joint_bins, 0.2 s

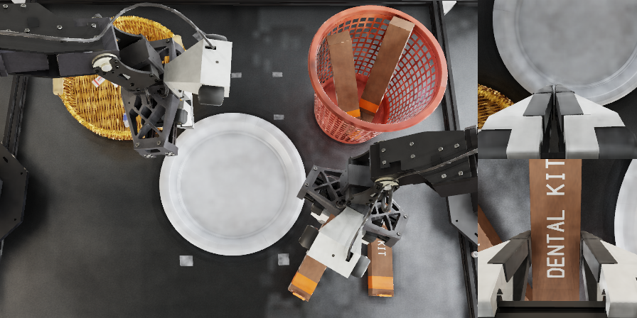R joints 2 -3 40 14 48 -67, -54 -158 78, -19 9 -98, 49 87 -2, 34. L joints 15 -2 19 -8 56 19, 81 70 184, -4 -32 -95, -100 2 3, 0. Camera -155 2 803, 28 -1 -96, 0 -100 1

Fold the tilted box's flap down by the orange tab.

136 115 133 102 122 207 0 112 139 112 122 120 138 0
